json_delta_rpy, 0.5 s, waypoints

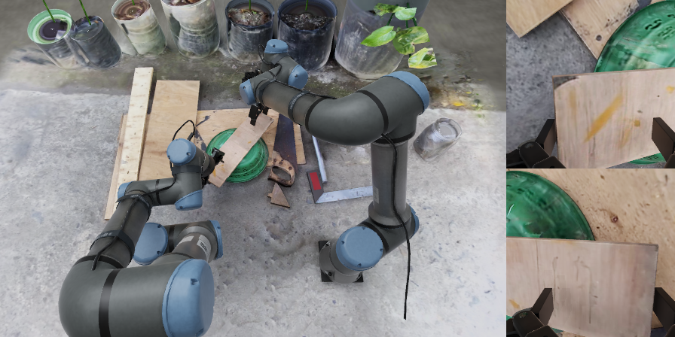R 542 -9 79, -29 18 -94, 79 -51 -34, 88. L 300 149 81, 28 -18 -94, 79 -51 33, 87. Camera -196 4 1071, 46 0 -89, 2 -100 1

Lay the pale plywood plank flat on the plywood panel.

{"right": {"position": {"x": -3.6, "y": 2.6, "z": 5.0}, "rotation": {"roll": 0.1, "pitch": -0.1, "yaw": 0.0}}, "left": {"position": {"x": 4.7, "y": -2.3, "z": 4.7}, "rotation": {"roll": -0.2, "pitch": -0.3, "yaw": -0.1}, "grip": 0.99}}
